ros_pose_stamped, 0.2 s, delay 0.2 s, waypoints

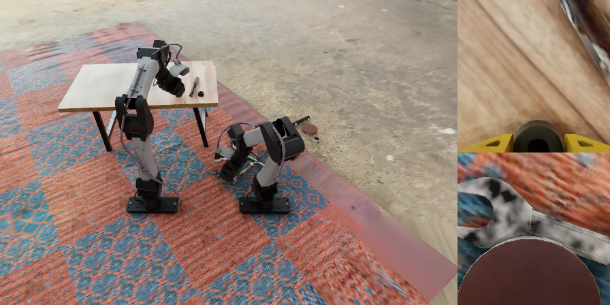R 181 -82 22, 18 35 -92, 90 -44 1, 89. L 357 134 307, 42 -30 -86, -59 -81 0, 23. Camera -741 -84 990, 73 0 -68, 0 -100 0
right_pose: {position: {x: 0.1813, y: -0.0820, z: 0.0219}, orientation: {x: -0.829, y: -0.521, z: -0.174, w: 0.103}}
right_gripper: {position: 0.0890}
left_pose: {position: {x: 0.3572, y: 0.1335, z: 0.3069}, orientation: {x: 0.916, y: -0.300, z: 0.253, w: 0.080}}
left_gripper: {position: 0.0227}

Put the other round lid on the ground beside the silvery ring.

right_pose: {position: {x: 0.1813, y: -0.0820, z: 0.0139}, orientation: {x: -0.832, y: -0.519, z: -0.165, w: 0.102}}
right_gripper: {position: 0.0904}
left_pose: {position: {x: 0.3572, y: 0.1335, z: 0.3089}, orientation: {x: 0.915, y: -0.300, z: 0.257, w: 0.078}}
left_gripper: {position: 0.0180}
